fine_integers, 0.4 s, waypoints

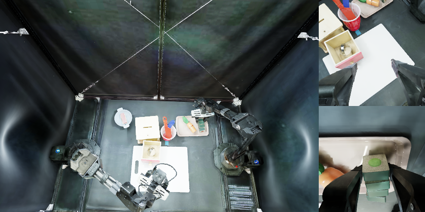R 250 -297 24, -19 -2 -98, 7 -100 0, 36. L -130 -12 282, 61 -36 -70, -51 -86 -1, 56. Camera -214 10 1241, 43 -1 -90, 2 -100 2
25002,-29679,2362,31171,1130,-2924,3616,-13010,-1224,28231,26293,-7268,11030,5591

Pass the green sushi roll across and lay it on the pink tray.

25271,-29476,2714,31228,1138,-2760,5302,-13004,-1234,28260,26283,-7248,11027,5564
